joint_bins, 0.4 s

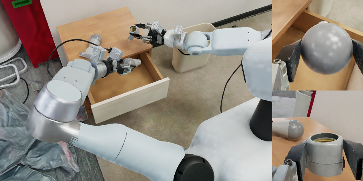R joints 16 50 -69 89 63 7 13, 703 16 550, 77 63 -11, 63 -70 33, 44. L joints 116 46 -54 -92 -101 -6 36, 560 105 509, 30 -78 -55, -90 -42 9, 58. Camera -124 414 1393, 51 -25 -82, -44 -90 1

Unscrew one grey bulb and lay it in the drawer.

122 144 140 82 159 140 84 0 156 139 120 148 133 107 127 41
